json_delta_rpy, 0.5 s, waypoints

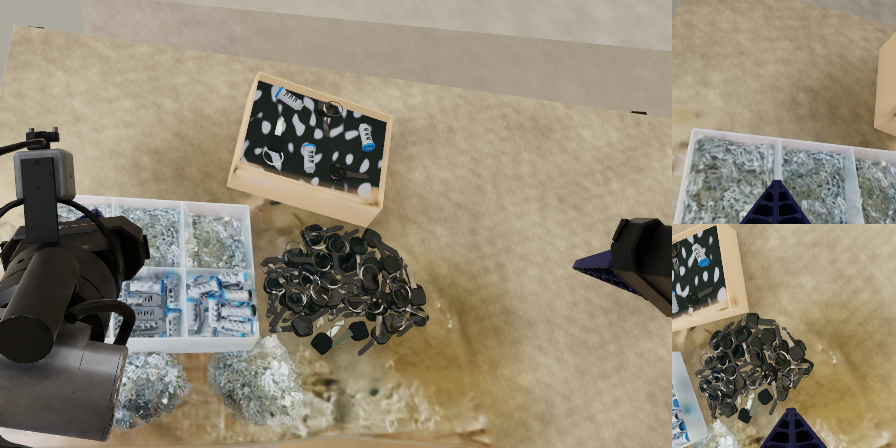R 393 -288 256, 46 14 -88, -37 -87 -33, 0. L 476 182 117, 76 -17 -63, 4 -95 31, 0. Camera 154 220 849, 38 -35 -86, -8 -94 34

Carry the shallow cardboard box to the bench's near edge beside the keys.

{"right": {"position": {"x": 44.9, "y": 25.9, "z": -54.7}, "rotation": {"roll": 11.7, "pitch": -0.7, "yaw": -15.9}}, "left": {"position": {"x": 39.1, "y": -41.9, "z": -7.4}, "rotation": {"roll": -16.5, "pitch": 8.7, "yaw": 8.6}}}
